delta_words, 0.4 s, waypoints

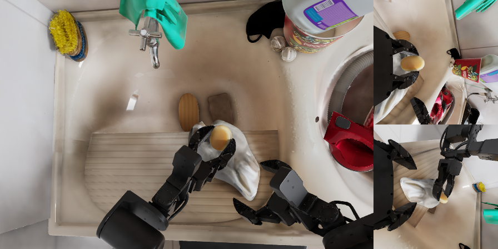R 9 846 -57, -66 70 28, 59 26 76, 105. L -53 846 55, 48 60 64, 83 -8 -55, 54. Camera 850, -16 98 10, 99 16 0

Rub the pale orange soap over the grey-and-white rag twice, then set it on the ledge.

R left 8 down 4 away 8 cw 6 open 1 L left 2 down 6 near 3 tipnear 1 tipleft 1 close 41
